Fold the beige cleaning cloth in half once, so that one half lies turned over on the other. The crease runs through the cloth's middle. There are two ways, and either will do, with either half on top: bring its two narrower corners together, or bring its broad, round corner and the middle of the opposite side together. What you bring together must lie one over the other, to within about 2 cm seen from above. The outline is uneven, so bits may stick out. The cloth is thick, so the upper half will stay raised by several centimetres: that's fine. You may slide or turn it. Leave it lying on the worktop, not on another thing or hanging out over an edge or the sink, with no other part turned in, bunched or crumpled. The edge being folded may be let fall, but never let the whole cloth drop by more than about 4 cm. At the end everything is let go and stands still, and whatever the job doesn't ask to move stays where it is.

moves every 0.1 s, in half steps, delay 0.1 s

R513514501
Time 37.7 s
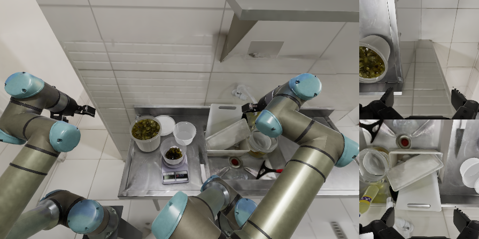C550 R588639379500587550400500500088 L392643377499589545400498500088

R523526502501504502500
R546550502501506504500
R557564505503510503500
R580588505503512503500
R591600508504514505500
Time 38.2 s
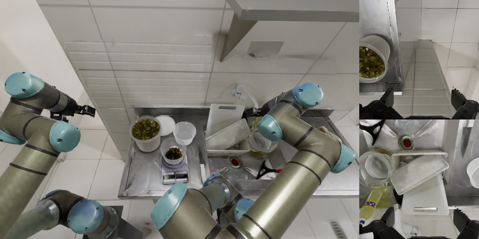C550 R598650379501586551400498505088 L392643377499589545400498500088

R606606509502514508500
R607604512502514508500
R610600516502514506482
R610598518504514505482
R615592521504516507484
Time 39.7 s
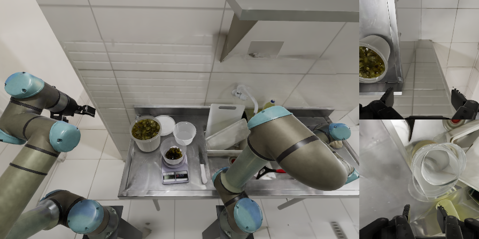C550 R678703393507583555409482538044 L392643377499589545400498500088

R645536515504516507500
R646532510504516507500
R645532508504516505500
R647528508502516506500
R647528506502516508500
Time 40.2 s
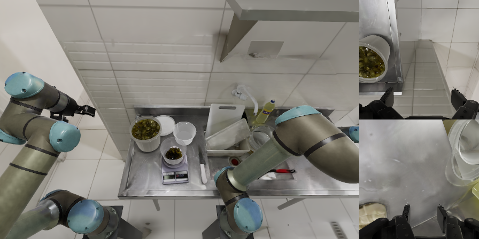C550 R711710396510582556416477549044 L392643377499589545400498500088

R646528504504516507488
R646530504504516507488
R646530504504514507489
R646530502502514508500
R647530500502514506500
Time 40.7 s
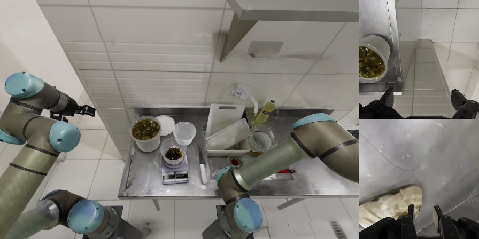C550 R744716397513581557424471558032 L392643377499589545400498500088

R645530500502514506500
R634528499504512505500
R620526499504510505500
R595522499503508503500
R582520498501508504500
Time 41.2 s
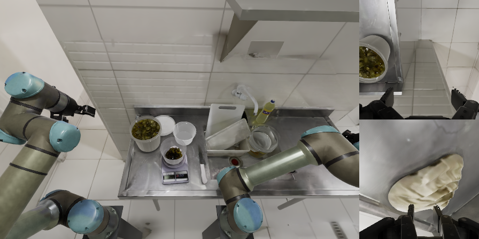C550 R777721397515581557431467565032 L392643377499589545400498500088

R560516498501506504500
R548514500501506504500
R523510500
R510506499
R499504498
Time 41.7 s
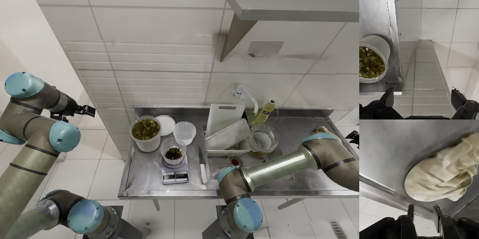C550 R786723397516580557434466567032 L392643377499589545400498500088

R499504498
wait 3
R500512500
R501520502
R501536504
R501546504499498498500
R499554504
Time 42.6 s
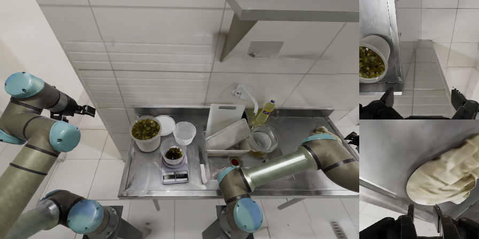C550 R786728397516580557434466567032 L392643377499589545400498500088

R499554504
R497548505
R497542505
R497532503
R499526502
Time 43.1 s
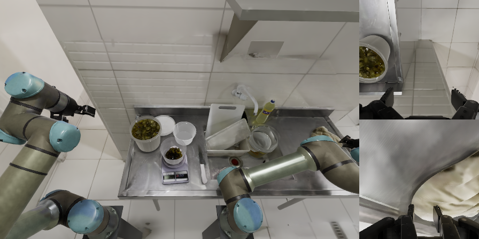C550 R786739398516580557433466566032 L392643377499589545400498500088

R499514502
R499508502
R497504503499500502468
R495504504499500502468
R494502502498500501470
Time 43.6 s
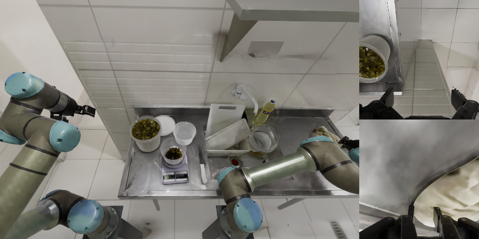C550 R786740398516580557433466566022 L392643377499589545400498500088

R498502499500500500487
R499500498500500500488
R500500500500500500488
R500500500500500500488
hold
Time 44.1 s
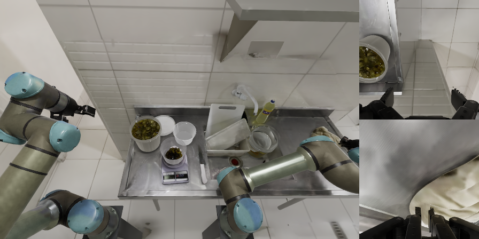C550 R785740398516581557433466566012 L392643377499589545400498500088

R498490501497500497490
R497478503494500493490
R492456508486500487490
R489436513483500482490
R488426516479500477490
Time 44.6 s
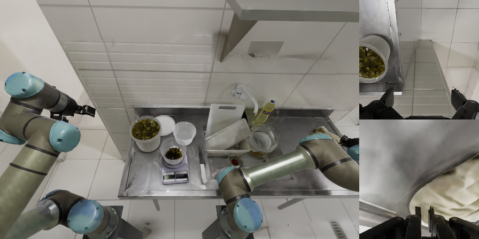C550 R784737399519583552432473568012 L392643377499589545400498500088

R486428516476500473490
R483432521471500470490
R480434524468500467490
R477438529465500464490
R471442531464498460490
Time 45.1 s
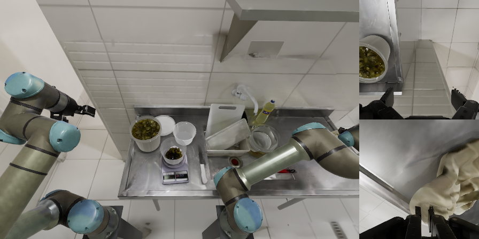C550 R780724403538586534430503571012 L392643377499589545400498500088

R464452537462498460490
R461460540462500460490
R460474544463500462490
R458484544465500464490
R456500545468498465490
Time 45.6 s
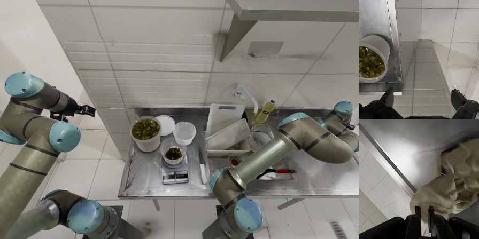C550 R772716411563577509437544564012 L392643377499589545400498500088

R456516543466500466490
R460526542466500466490
R463530539468500467490
R466536536477500475490
R468542534483500482490
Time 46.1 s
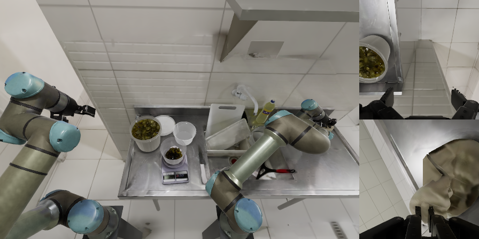C550 R763720420581558492452573548012 L392643377499589545400498500088

R474544528491500490490
R479544522495500495490
R487538514500500500490
R491542511501498504490
R493542504502498506490
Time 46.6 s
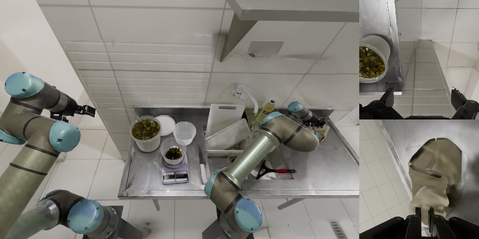C550 R759727425585552488458579544012 L392643377499589545400498500088

R500500500500500500490
R500500500
R498488494
R499486496
R498488499
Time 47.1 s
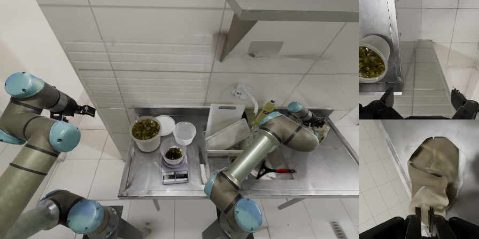C550 R758727425585551488458579545012 L392643377499589545400498500088

R500490500
R500492500
R501492502
R501492502
R501492502
R500494500
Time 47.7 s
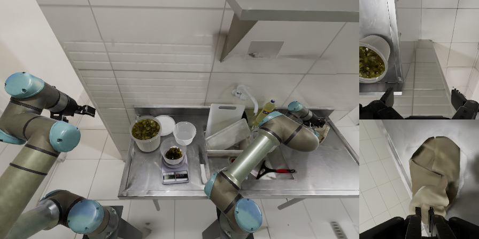C550 R758726425585552488458579544011 L392643377499589545400498500088

R500496500
hold
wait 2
R505492496499500502490
R511486493
R520476482
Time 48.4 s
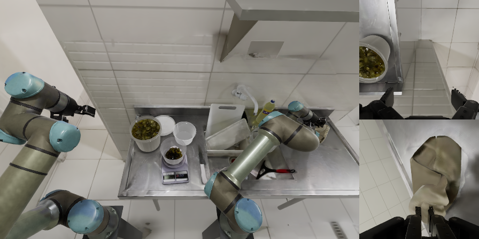C550 R759725425584552488457579544011 L392643377499589545400498500088

R527470476499498502490
R533474468
R534482466
R536494463
R536500463
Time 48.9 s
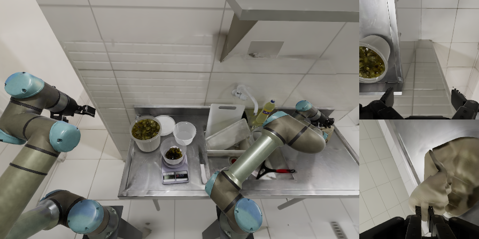C550 R766720419584553488456579543011 L392643377499589545400498500088

R529506469
R524510475
R511512487
R507512494
R500508500
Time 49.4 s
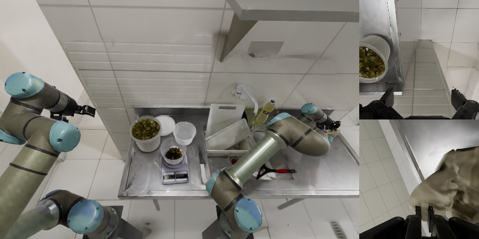C550 R770720414584553488456579544011 L392643377499589545400498500088

R500508500
R499508498
R499508498
R500508500
R500506500
hold
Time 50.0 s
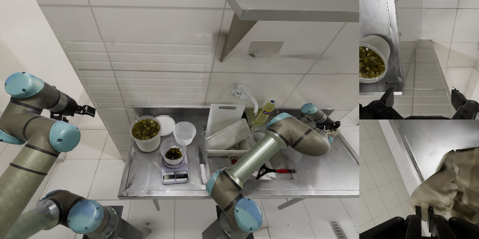C550 R770721414584553488456579543011 L392643377499589545400498500088

hold
hold
R497500503496500495490
R493500506494500491490
R488504509488500487490
R487506512485500483490
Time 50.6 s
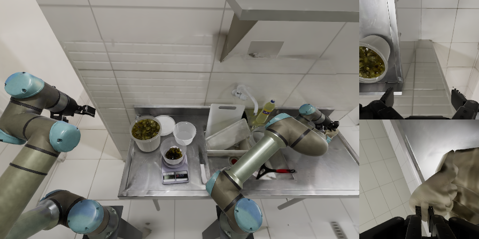C550 R770721414586550487459581541011 L392643377499589545400498500088

R485512514483500482490
R486512516485500483490
R487510512491500490514
R489504507496500495507
R483498505501500504507
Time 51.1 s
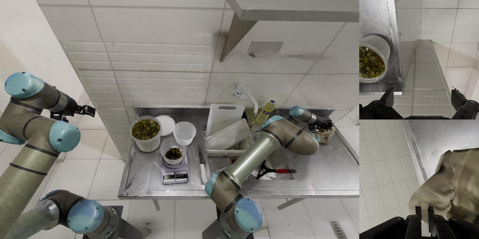C550 R767723417591538483468589532016 L392643377499589545400498500088

R477494506504500507500
R468478511515500517500
R466460513525500522500
R480450510533502530500
R497448505536502534500
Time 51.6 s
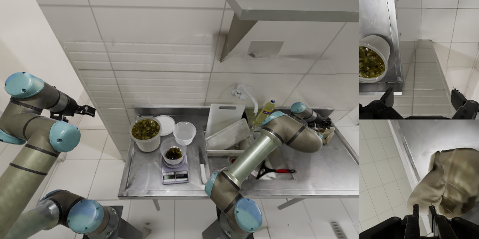C550 R760719419584553488457579543017 L392643377499589545400498500088

R515452500539502535500
R520456497539500535500
R521464494531500529500
R519468495525500522500
R510480497511500511500
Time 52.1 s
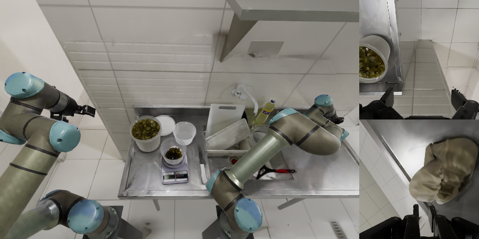C550 R764712419569572503441554559017 L392643377499589545400498500088

R506486498505500503500
R500492500
R500492500
R500494500
R500492500
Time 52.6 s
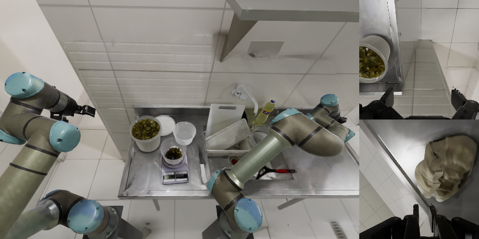C550 R764711419567574506439550561017 L392643377499589545400498500088

R500494500
hold
hold
hold
R507502494511500509512
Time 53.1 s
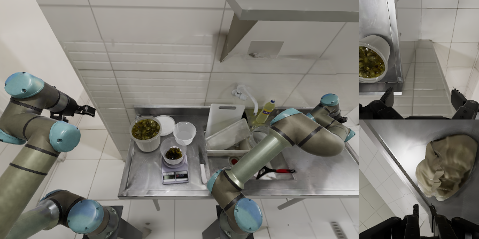C550 R765710419567574506439551561017 L392643377499589545400498500088

R513504488520500520512
R525510479535500536511
R532512473543500544500
R535516470551502550500
R533516470551502550500
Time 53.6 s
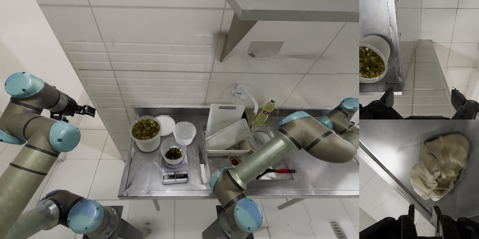C550 R769712414546585527430516570030 L392643377499589545400498500088

R530526473551500550500
R526532472551500550500
R520538476551500550500
R518540476551502552500
R515544479551500552500
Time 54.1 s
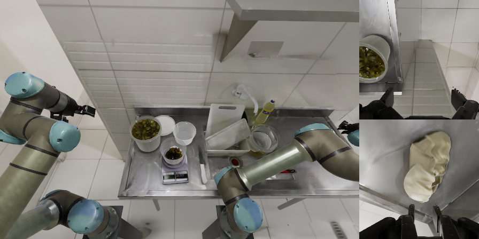C550 R775716409516580557434466566030 L392643377499589545400498500088

R515544479551500552500
R512538482541500543500
R508532485532500533500
R502520493515500517500
R501514496506500507500
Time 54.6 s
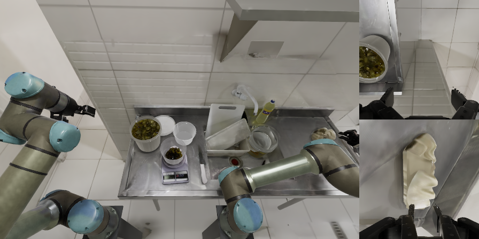C550 R777724405492558581453426548030 L392643377499589545400498500088

R500508500
R500506500
hold
R500504500
R500504500
R500504500
hold
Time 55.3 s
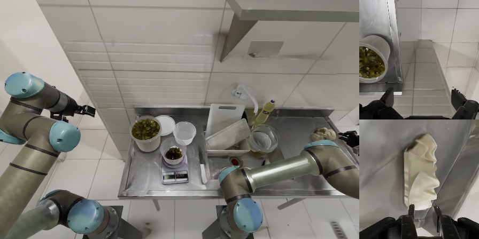C550 R777724405492558581453426548030 L392643377499589545400498500088

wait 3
R499506502
R495512505
R490524509
R485530512502500501500
R487528512
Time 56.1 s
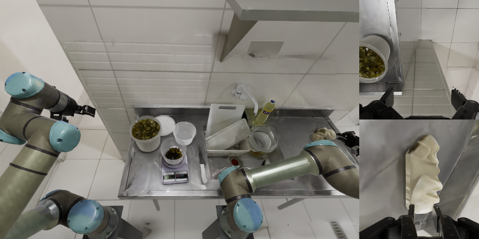C550 R776727406492558581453426548030 L392643377499589545400498500088

R489520511
R493512506
R497506503
R499502502500500500470
R497502503500500500470
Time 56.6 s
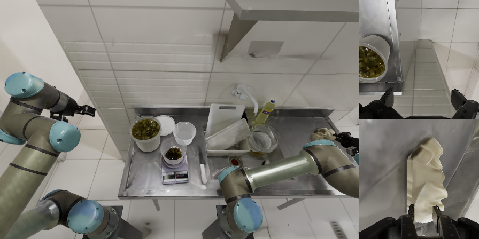C550 R774731408491557582453425547029 L392643377499589545400498500088

R497500503500500500472
R498500501500500500489
R500496500499500498491
R500496500499500498491
R500496500500500500491
